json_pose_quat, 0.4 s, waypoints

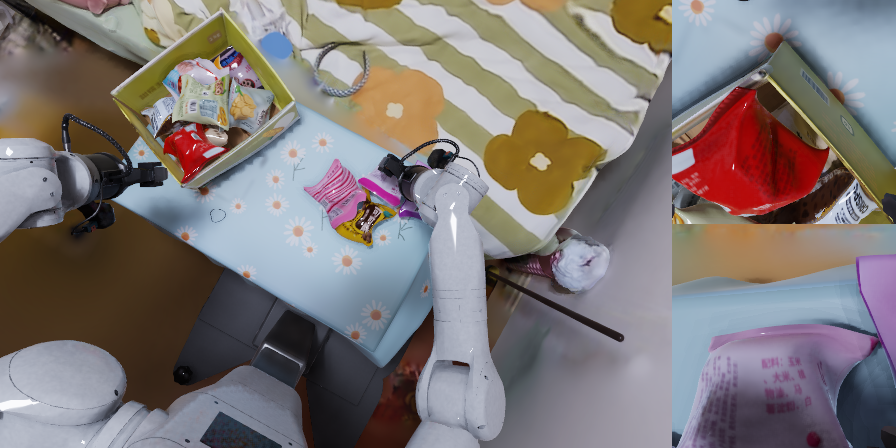R 505 -24 83, 15 32 -93, -7 -94 -34, 79. L 255 391 257, 26 0 -97, -48 87 -13, 78. Camera 314 22 1039, 4 2 -100, 49 -87 0
{"right": {"position": [0.505, -0.024, 0.083], "rotation": [0.168, -0.982, 0.046, -0.070], "gripper": 0.079}, "left": {"position": [0.255, 0.391, 0.257], "rotation": [0.127, -0.253, 0.959, -0.034], "gripper": 0.078}}

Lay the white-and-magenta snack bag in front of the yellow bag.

{"right": {"position": [0.511, -0.006, 0.037], "rotation": [0.168, -0.983, 0.046, -0.066]}, "left": {"gripper": 0.079}}
